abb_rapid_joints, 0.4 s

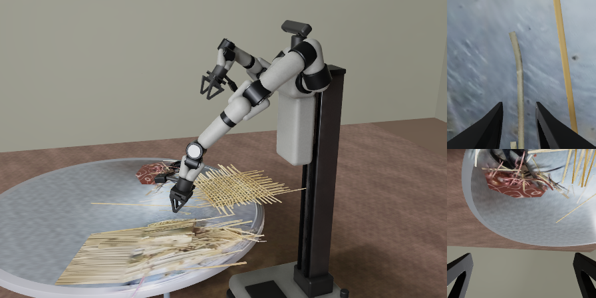R joints 52 78 112 -141 14 -69 -86, 280 -259 343, 56 -3 -83, 1 100 -2, 89. L joints -66 6 -107 -41 95 25 -7, 515 106 18, 26 -17 -95, -58 -82 -1, 29. Camera 910 1703 847, -32 -88 -34, -94 34 0
T_ROB_R: MoveAbsJ [52.3,77.7,111.7,-140.9,14.1,-68.5,-85.8], vmax, fine, tool0;
T_ROB_R: g_MoveTo 89.2;
T_ROB_L: MoveAbsJ [-65.7,6.1,-107.2,-40.9,94.9,25.5,-7.4], vmax, fine, tool0;
T_ROB_L: g_MoveTo 29.0;

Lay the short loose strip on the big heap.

T_ROB_R: g_MoveTo 89.1;
T_ROB_L: MoveAbsJ [-64.3,5.5,-107.0,-39.4,94.6,24.7,-7.4], vmax, fine, tool0;
T_ROB_L: g_MoveTo 29.3;
